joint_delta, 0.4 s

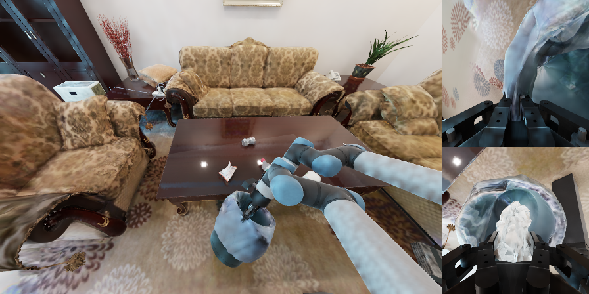R joints -169 -67 93 -92 -53 38, 466 168 679, -44 52 -73, -62 -77 -17, 40. L joints -202 -88 116 -82 -73 -67, 359 294 677, -41 48 -77, 49 -60 -63, 6. Camera 208 405 1285, 69 -4 -72, -5 -100 1

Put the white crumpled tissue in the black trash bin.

R511513514475504506460 L500500500500500500494
